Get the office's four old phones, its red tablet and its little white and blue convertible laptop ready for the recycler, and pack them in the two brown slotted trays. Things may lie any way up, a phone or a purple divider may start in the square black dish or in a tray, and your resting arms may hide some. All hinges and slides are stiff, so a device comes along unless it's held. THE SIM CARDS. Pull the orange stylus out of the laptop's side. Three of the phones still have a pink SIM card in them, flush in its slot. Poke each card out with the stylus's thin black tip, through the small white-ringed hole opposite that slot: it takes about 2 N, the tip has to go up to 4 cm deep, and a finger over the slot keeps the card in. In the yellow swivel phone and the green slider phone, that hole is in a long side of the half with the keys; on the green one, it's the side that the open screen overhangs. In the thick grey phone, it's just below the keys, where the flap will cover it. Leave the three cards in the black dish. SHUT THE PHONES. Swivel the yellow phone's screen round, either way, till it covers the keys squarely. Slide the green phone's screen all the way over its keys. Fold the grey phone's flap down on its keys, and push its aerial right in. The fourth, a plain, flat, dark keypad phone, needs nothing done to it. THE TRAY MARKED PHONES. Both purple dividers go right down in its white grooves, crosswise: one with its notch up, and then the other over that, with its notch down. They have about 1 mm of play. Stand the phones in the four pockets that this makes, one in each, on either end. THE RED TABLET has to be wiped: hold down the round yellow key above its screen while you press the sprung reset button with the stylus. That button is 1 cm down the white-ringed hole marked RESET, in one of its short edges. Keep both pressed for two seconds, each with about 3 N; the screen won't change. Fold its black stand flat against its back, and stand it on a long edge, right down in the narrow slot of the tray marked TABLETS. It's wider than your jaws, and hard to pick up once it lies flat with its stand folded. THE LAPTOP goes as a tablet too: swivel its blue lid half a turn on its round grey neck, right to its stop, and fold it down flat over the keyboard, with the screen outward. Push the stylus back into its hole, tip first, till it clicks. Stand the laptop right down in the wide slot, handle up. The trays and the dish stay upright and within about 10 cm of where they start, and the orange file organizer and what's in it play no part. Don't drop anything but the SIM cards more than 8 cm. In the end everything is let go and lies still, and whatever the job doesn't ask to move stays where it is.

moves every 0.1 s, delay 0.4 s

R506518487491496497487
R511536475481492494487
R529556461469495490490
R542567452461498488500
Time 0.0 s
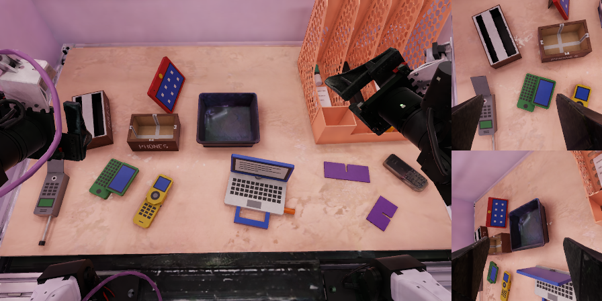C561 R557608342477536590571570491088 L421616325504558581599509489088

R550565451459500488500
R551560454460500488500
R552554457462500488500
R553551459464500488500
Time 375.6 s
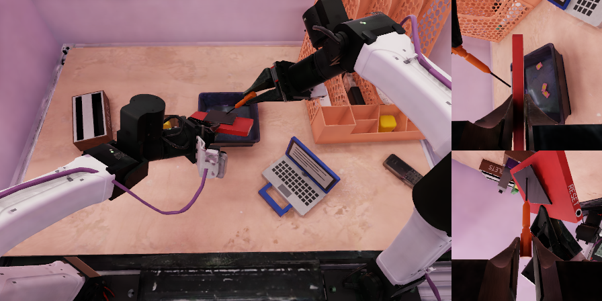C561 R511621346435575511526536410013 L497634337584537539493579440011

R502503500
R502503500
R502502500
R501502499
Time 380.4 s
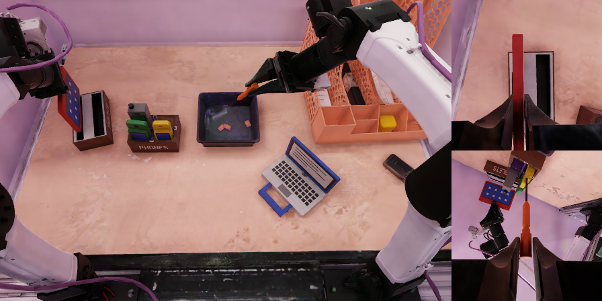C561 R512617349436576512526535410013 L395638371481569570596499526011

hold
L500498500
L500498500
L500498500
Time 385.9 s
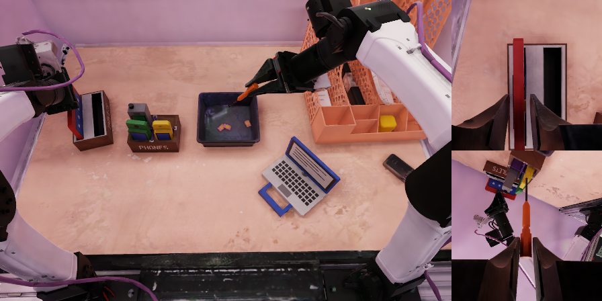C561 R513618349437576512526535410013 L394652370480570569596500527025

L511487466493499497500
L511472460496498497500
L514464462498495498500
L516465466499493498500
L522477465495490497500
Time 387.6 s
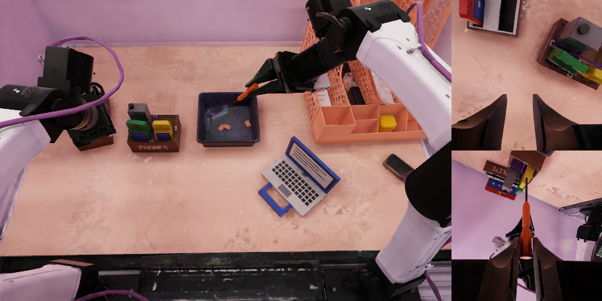C561 R513618349437576512526535410013 L427637336476582552590499543031

L567511468491485496500
L568514472491485496500
L570515475492486496500
L570518477491487496500
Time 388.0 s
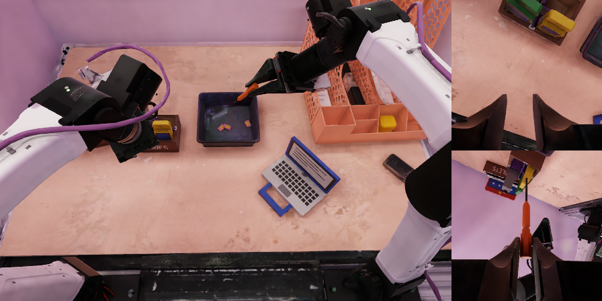C561 R513618349437576512526535410013 L455634324482587546588494548031

L569522475490488497500
L566526475489488498500
L564528476489489499500
L562530480489490500500
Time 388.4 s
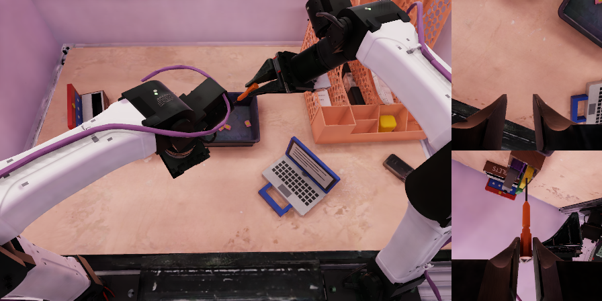C561 R513618349437576512526535410013 L480640318483591538584493554031

L560532482490492501500
L554532488492494501500
L548533491493497502500
L526520491494498503500
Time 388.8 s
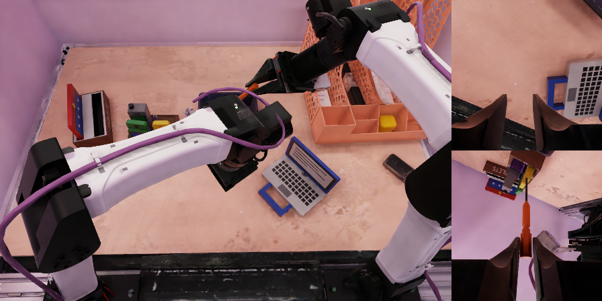C561 R513618349437576512526535410013 L504650313485594529580494560031

L509507491496498503500
L494497489496498504500
L492492490497498504500
L492492491497499504500
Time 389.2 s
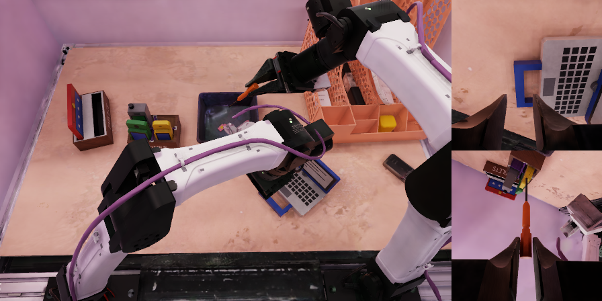C561 R513618349437576512526535410013 L525663313487596524578495562031

L493492491498499503500
L493494492498499503500
L493496493498499503500
L495496494498500503500
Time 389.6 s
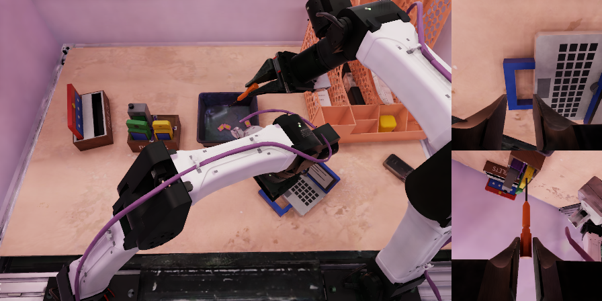C561 R513618349437576512526535410013 L527665313487597522578496563031

L498496497
L499498499
L499502500
L499503500
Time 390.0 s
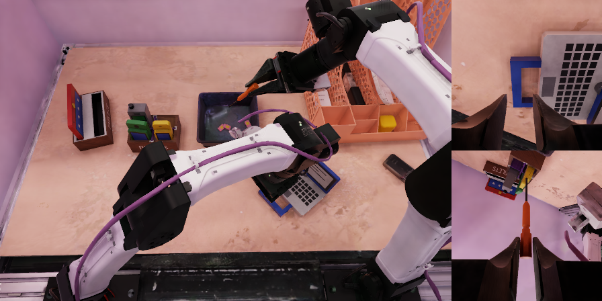C561 R513618349437576512526535410013 L525664311484597520577499564031

L499503500
L499503500
L500503500
L499503500
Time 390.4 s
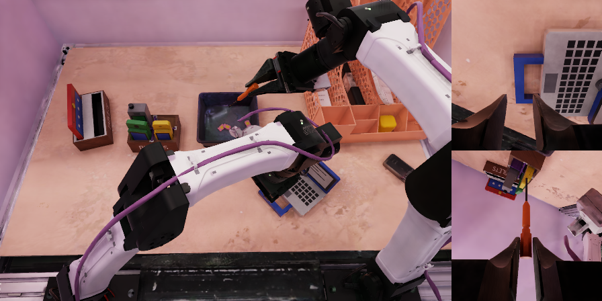C561 R513618349437576512526535410013 L525662311484597520577500564031

L500503500
L500503500
L499503500
L499503500
L500503500
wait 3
L501509503
L500516505
L499521505
L500521504
L501517504
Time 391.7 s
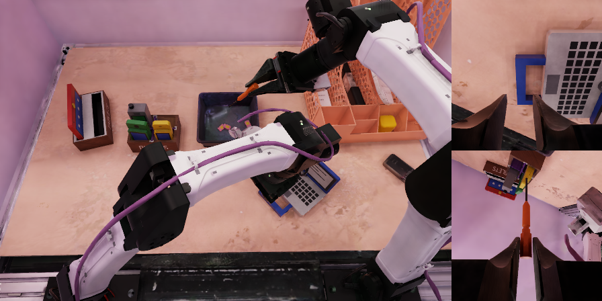C561 R513618349437576512526535410013 L525663310483597520577500564031

L501514505
L501510505
L500509505
L499510505
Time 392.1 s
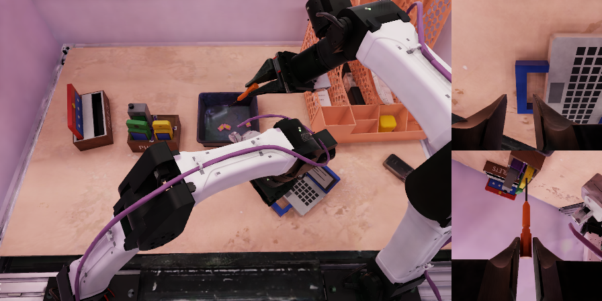C561 R513618349437576512526535410013 L525668310483597519577501564031

L497512504
L497512505
L498509505
L498506505
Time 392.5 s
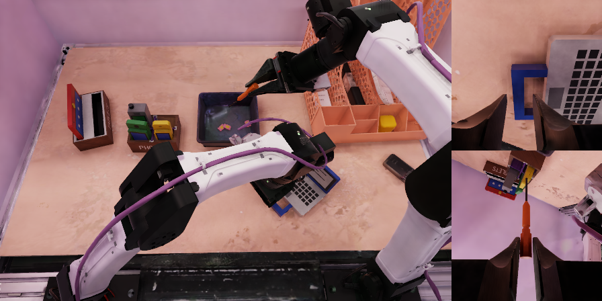C561 R513618349437576512526535410013 L525671311484597520577500563031

L498504505
L497503505
L497502504
L496502504
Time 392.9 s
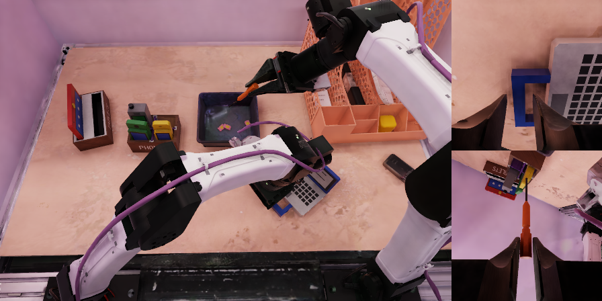C561 R513618349437576512526535410013 L525673310484597520578500563031

L496502504
L496502504
L498501503501499500468
L499501502501499500468
L500500501501500500480
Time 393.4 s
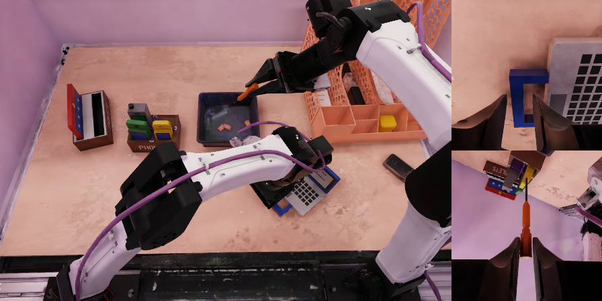C561 R513618349437576512526535410013 L525674311484597520578500563031

L501500501501500500487
L501500500501500500487
L501500500501500500487
hold
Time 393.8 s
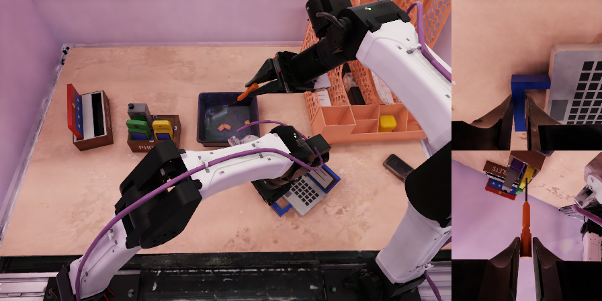C561 R513618349437576512526535410013 L524674311484597520577500563014

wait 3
L499486500500501501490
L497472499499502502490
L487457500500503501490
L477444502501504499490
L464439506504504495490
L455430510506504491490
R509489496509496506490 L444435511507501489490
R517478492519491512490 L443448512508499489490
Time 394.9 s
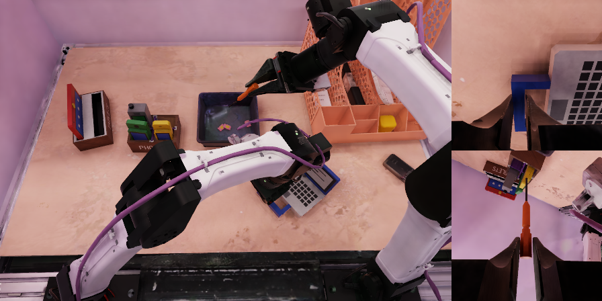C561 R513618349437576512526535410013 L522672311481596518579504562014

R535471480531490516490 L446470502503501492490
R547460474542489519490 L453486492498504496490
R551467461547491517490 L470484496493506493490
R548476455548491514490 L483476503489506488490
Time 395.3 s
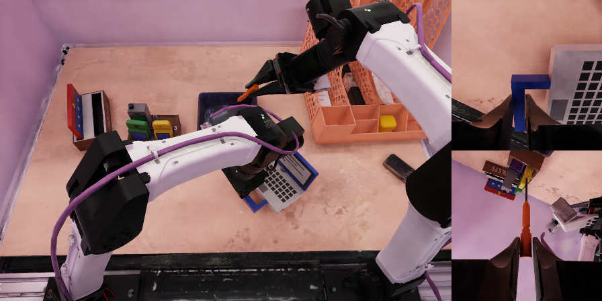C561 R513619348436576511526535410013 L505660311481597517579505561014

R540499450543493510490 L495462529489499478490
R535514450538495506490 L499452548490493471490
R525522459528498504490 L517449570494488465490
R517522467520500502490 L533457582496487462490
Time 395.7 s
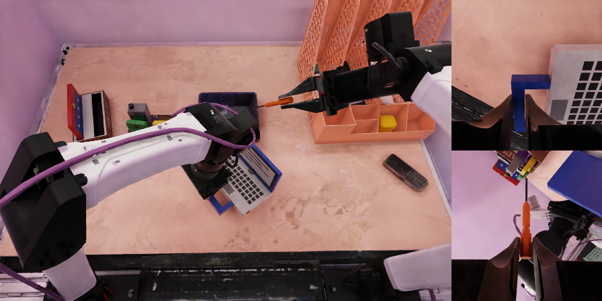C561 R530614337426561529521562424013 L486659309479597511579510560014

R507509484514498501490 L549480570495491467490
R502501495510497501490 L559495554495495471490
R500494503508496501490 L557498529497500478490
R500495504506497501490 L552492516499501482490
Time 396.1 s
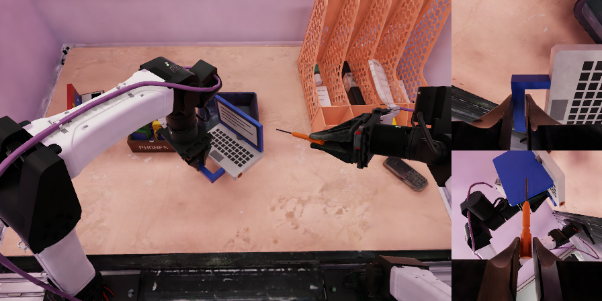C561 R543621320424546545515581443013 L482650327500600503572498570014

R497496512507499501490 L541481508503501485490
R494496520508500501490 L534474505504501486490
R489503518505499501490 L527472504504501488490
R486510512500498501490 L523473505504501489490
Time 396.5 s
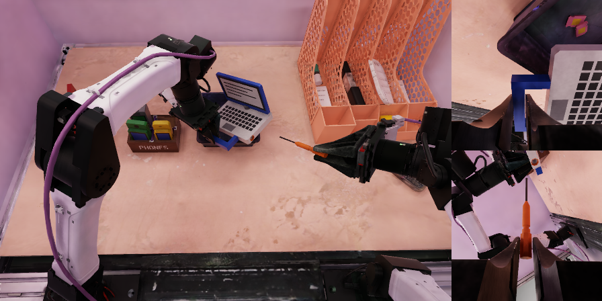C561 R544623317424543548515584448013 L491656343516599496565492576014

R490509507 L522473505505501489490
R495506506 L521475504504501490490
R499502507 L518479503503501491490
R499502506 L515482502503501493490
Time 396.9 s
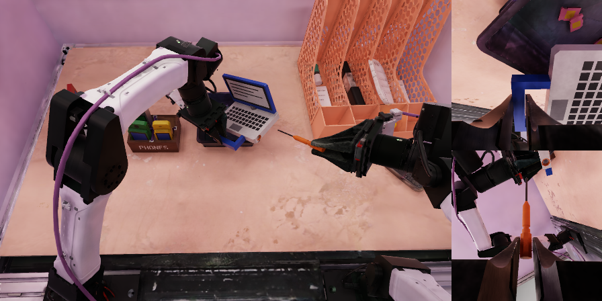C561 R543623320423540549515587453013 L495657344520598495565491576014

R499502505 L509487501502500495490
R499503504 L503493500501500497490
R499502503 L500495501
R499501502 L499495501
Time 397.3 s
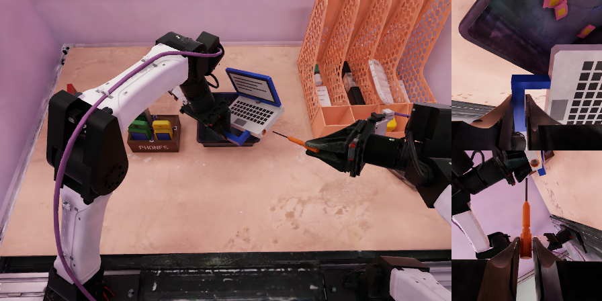C561 R541625320422540548515587453013 L498653345525597497564485575014

L499496501
L498496500
L498496500
L498497499
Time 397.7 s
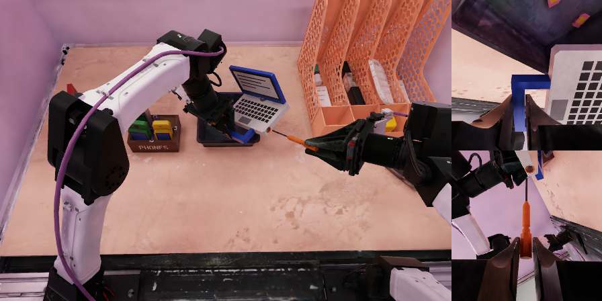C561 R541625321422540549515587452013 L501652345528596497564483575014

L499498499
L499501499
L499504498
L498505499
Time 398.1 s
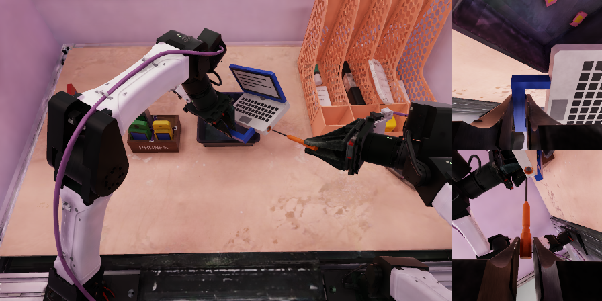C561 R541625321423540549515587452013 L501651345529596498564482575014

L498504499
L499503500
L500502499
L500502500
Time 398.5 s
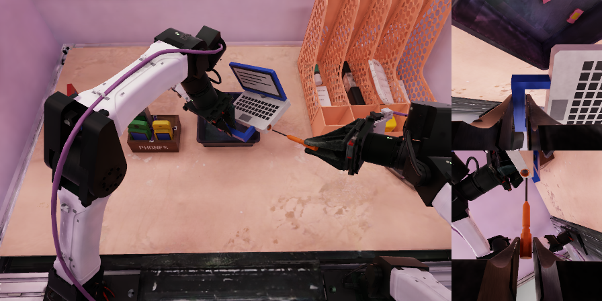C561 R541625321423540549515587452013 L501650345530596499564481575014

L499502500
L499502500
L499502500
L499502500
L499502500
R498501502 L500502500
R497502505499500499490 L500502500
R496502507 L500502500
R498500507 L499502500
R500497506 L499502500
R501494506503501499490
R500494505503501500490
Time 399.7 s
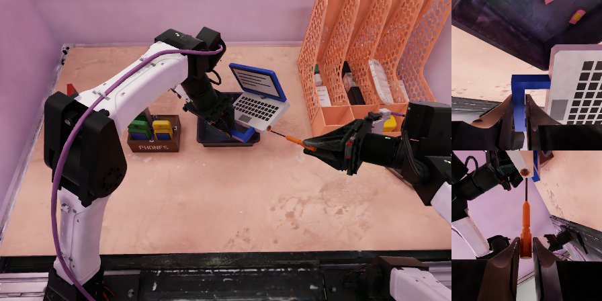C561 R540626321422541547515586451013 L501650345529596499564481575014

R500494505503500500490
R500494504503500500490
R501494504
R501494503
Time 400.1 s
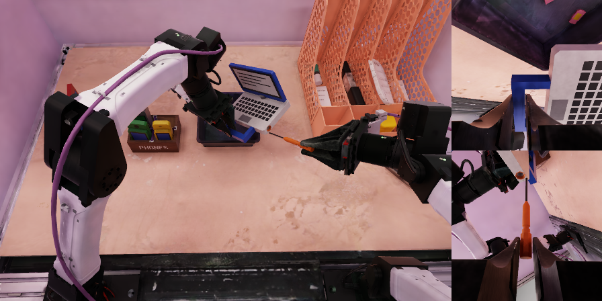C561 R539627322422542547516585449013 L501650345529596499564481575014

R501495503
R501495502
R500497502
hold
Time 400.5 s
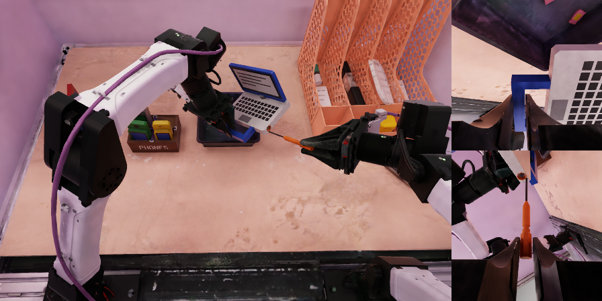C561 R539627322422542547516585450013 L501650345529596499564481575014

hold
hold
hold
R499501501
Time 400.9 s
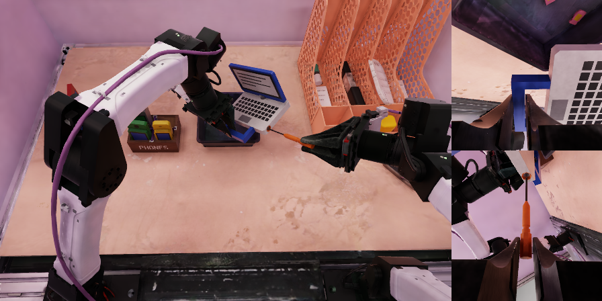C561 R539626323422541548516586451013 L501651345529596499564482575014

R498502502
R497503503
R496504504
R496504502
R498504501
R499503500
R499503499
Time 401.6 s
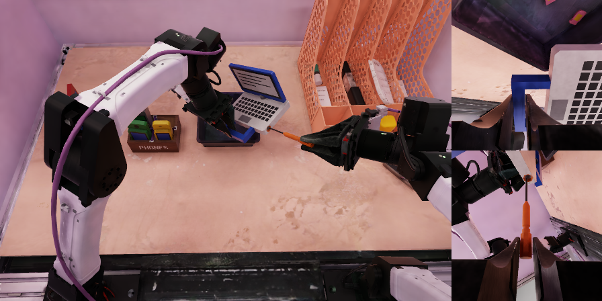C561 R539626324422541548516586452013 L501651345529596499564482575014

R499503499
R499503499
R499503499
R499503499
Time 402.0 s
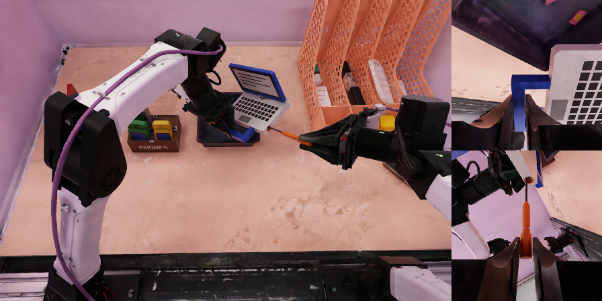C561 R538626324422541548516586452013 L501651345529596499564482575014

R499503499
R500503499
R500503499
R500503499
R500503499
R500503499
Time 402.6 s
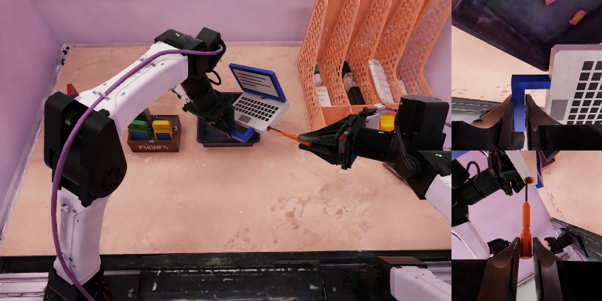C561 R538626325422541548516586452013 L501651345529596499564482575014

R500502498
R500502499
hold
hold
R497503502
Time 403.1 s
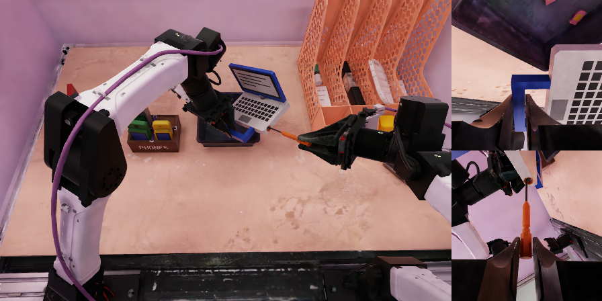C561 R538627325422541548516586452013 L501651345529596499564482575014

R494505506
R492507509
R491507511
R492506513
R491505513
R491506513
R491506513
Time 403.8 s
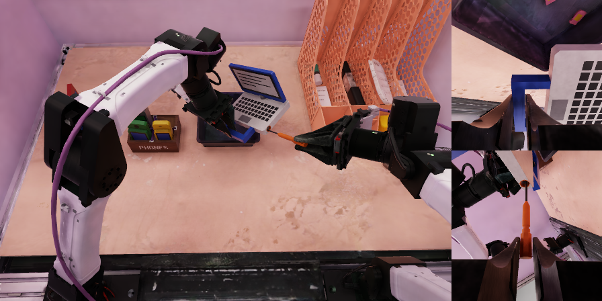C561 R536629325422542547516585451013 L501651345529596499564482575014

R491506514 L503498498500501499490
R492507514502502499490 L506496495499502498490
R492508515 L508495494499502497490
R492508515501503499490 L509493493499503496490
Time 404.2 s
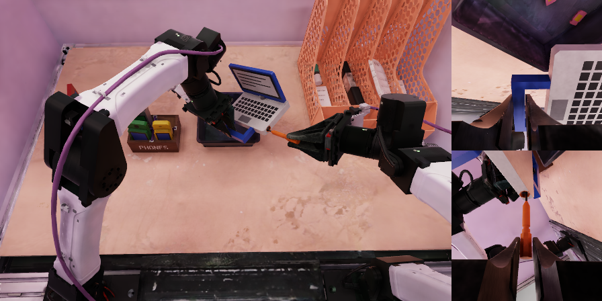C561 R533631329422542546516585451013 L500651345529596499564482575014

R491508515 L509492493499502496490
R491508514 L509492494499502496490
R492507514 L509492494499502495490
R493506513 L508492495499502495490
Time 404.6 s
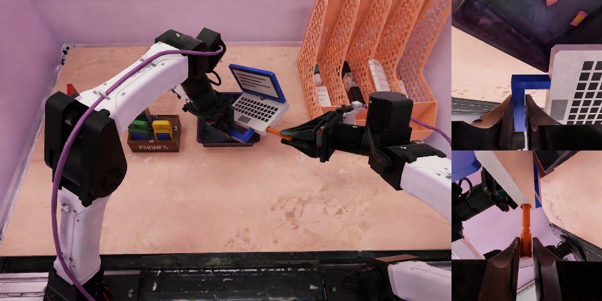C561 R530633332422542547516586451013 L500651345528596498564482575014

R495504512 L508492495499502495490
R495503512 L509491496499502495490
R495503512 L509491496499501495490
R495503513 L508492497500501496490
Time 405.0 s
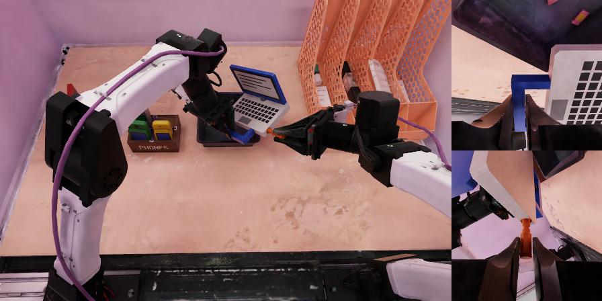C561 R527636335422542547516586451013 L500651344528596498565483574014

R496502511 L506492498500501496490
R497501510 L506492499500501496490
R498500509 L506492498500501496490
R498500508 L507493498500502496490
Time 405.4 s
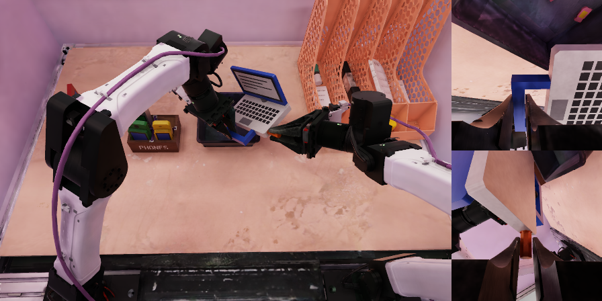C561 R526638336422541547515586451013 L501651344529596497565483574014

R498500508 L507493498500502496490
R498500508 L507493498500502496490
R498500508 L507493498500502496490
R499500508 L507493498500502496490
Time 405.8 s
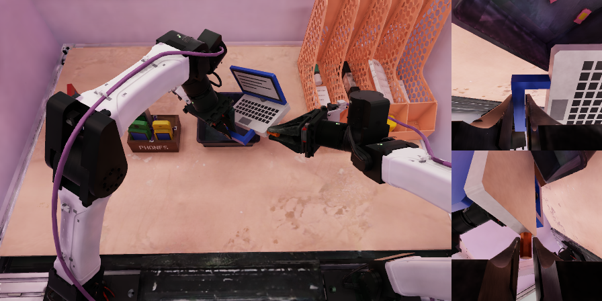C561 R525638337422541547515586451013 L501651344529596497564483575014

R498500508 L507493498500502496490
R498500508501501498521 L502498501503504499490
R499500508501501498521 L498503505505506501490
R504500493498499499519 L492498512512511502490
R512496478497496500500 L483496522518514504490
R523495471494499498500 L476490532526518506490
R530496468493503496500 L470485540532520509490
R523494471496503488500 L462476549539522512490
R511494473499501481500 L454467557544523514490
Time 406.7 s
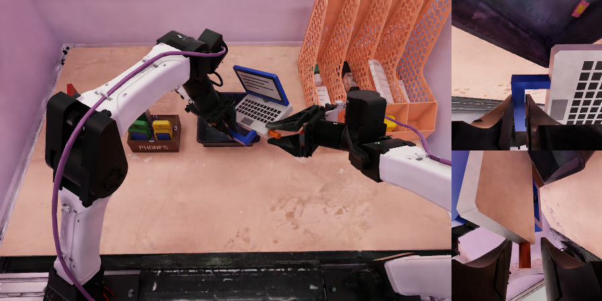C561 R525639337422542546516585450032 L502651344531595498568479570014

R500480479505500469500 L446458563548523517490
R493461486512499460500 L441455567550521520490
R490442490519497452508 L441456562547517522490
R493436492522497446508 L443459556543514523490
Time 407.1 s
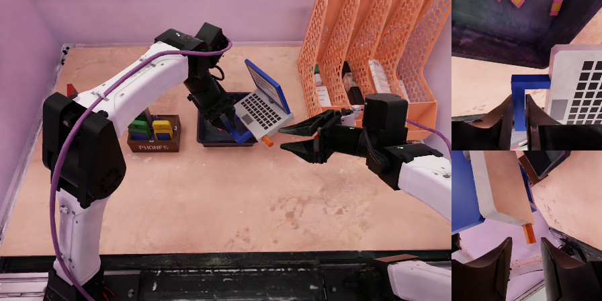C561 R531636331427548548518582446032 L500649349532594510583467546014

R497444499523498442506 L450468544533508521490
R501455508523500439500 L454475534525503518490
R505469519523503438500 L462482527518497514490
R507472526525504438500 L467487522513493510490
